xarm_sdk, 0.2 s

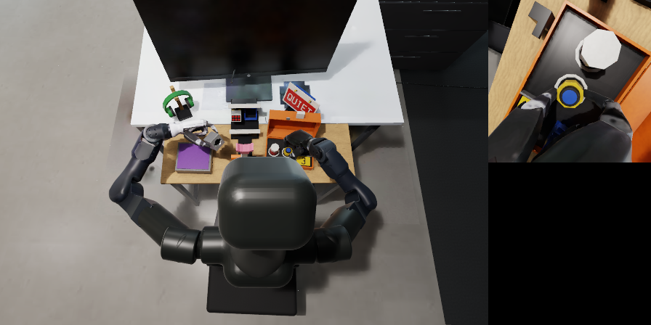R 397 -158 43, -17 21 -96, 90 42 -7, 33, tips 16 92 172, 17 141 186, 0 92 117, -19 97 119, -36 103 117. L 376 150 219, -60 -78 -17, 79 -61 -3, 45, tips -4 88 165, -3 150 177, 10 97 113, 24 100 112, 41 104 109. Camera -16 19 1138, 31 1 -95, 0 -100 -1
right.set_servo_cartesian([397.2, -157.6, 43.0, -175.8, -15.1, 114.1])
right.set_gripper_position(290)
right.move_thumb(16.1, 91.9, 171.5)
right.move_index(16.7, 141.2, 186.4)
right.move_middle(0.0, 92.2, 116.8)
right.move_ring(-18.6, 97.0, 119.5)
right.move_little(-35.9, 102.9, 116.5)
left.set_servo_cartesian([376.3, 149.7, 219.0, -169.2, 80.2, 63.2])
left.set_gripper_position(399)
left.move_thumb(-4.1, 88.2, 165.1)
left.move_index(-3.3, 150.2, 176.5)
left.move_middle(9.7, 96.9, 112.6)
left.move_ring(24.4, 100.0, 112.0)
left.move_little(41.2, 103.7, 108.6)

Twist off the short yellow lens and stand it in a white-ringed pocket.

right.set_servo_cartesian([397.6, -157.5, 43.0, -175.9, -15.1, 114.1])
right.set_gripper_position(0)
right.move_thumb(16.1, 91.5, 171.6)
right.move_index(16.7, 141.0, 186.4)
left.set_servo_cartesian([376.3, 149.7, 219.0, -169.0, 80.1, 63.3])
left.set_gripper_position(0)
left.move_thumb(-4.2, 88.1, 165.1)
left.move_index(-3.2, 149.6, 176.5)
left.move_little(41.2, 103.7, 108.5)
